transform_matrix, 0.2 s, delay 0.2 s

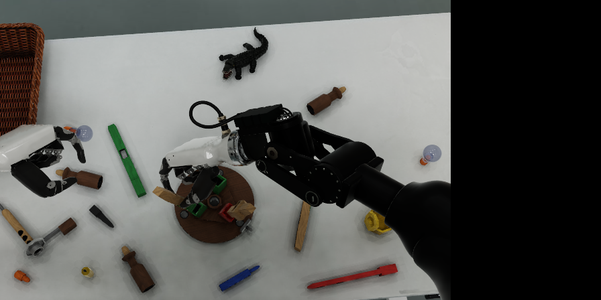R 350 71 105, -71 59 -39, 69 71 -17, 13, tips -66 120 166, -74 160 184, -68 118 134, -87 121 123, -107 124 112. L 389 217 182, -28 -75 -59, 94 -34 -1, 27, tips 29 115 189, 31 178 200, 38 127 148, 59 132 142, 80 135 135. Camera 102 10 931, 37 -3 -93, -9 -100 0
right matrix: -0.171 0.686 -0.707 0.350 0.389 0.707 0.591 0.071 0.905 -0.174 -0.388 0.105; gripper: 0.013; thumb: -0.066 0.120 0.166; index: -0.074 0.160 0.184; middle: -0.068 0.118 0.134; ring: -0.087 0.121 0.123; little: -0.107 0.124 0.112
left matrix: 0.195 0.940 -0.280 0.389 0.560 -0.342 -0.755 0.217 -0.805 -0.010 -0.593 0.182; gripper: 0.027; thumb: 0.029 0.115 0.189; index: 0.031 0.178 0.200; middle: 0.038 0.127 0.148; ring: 0.059 0.132 0.142; little: 0.080 0.135 0.135

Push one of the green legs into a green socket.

right matrix: -0.174 0.686 -0.707 0.352 0.390 0.707 0.590 0.068 0.904 -0.173 -0.390 0.093; gripper: 0.000; thumb: -0.066 0.119 0.166
left matrix: 0.196 0.940 -0.280 0.389 0.559 -0.341 -0.755 0.217 -0.805 -0.008 -0.593 0.182; gripper: 0.033; thumb: 0.029 0.116 0.189
